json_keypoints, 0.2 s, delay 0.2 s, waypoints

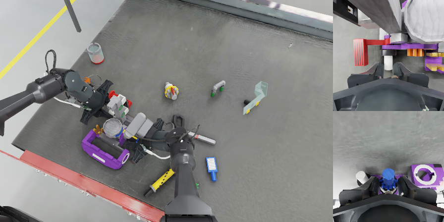R 381 7 35, 9 71 -70, -98 17 5, 30. L 453 142 28, 20 -30 -93, -95 17 -26, 16. Camera 131 -195 760, 46 17 -87, 35 -94 0
{"right": {"points": [370.1, -78.3, 119.1, 405.8, 2.7, 34.3, 356.6, 11.3, 36.6]}, "left": {"points": [428.5, 178.1, 140.4, 435.5, 145.3, 23.7, 469.7, 139.4, 33.0]}}

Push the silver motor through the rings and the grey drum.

{"right": {"points": [374.2, -63.1, 125.7, 397.4, 19.4, 41.1, 377.7, 22.9, 41.5]}, "left": {"points": [428.9, 178.0, 141.0, 443.6, 143.9, 26.4, 462.6, 140.6, 31.6]}}
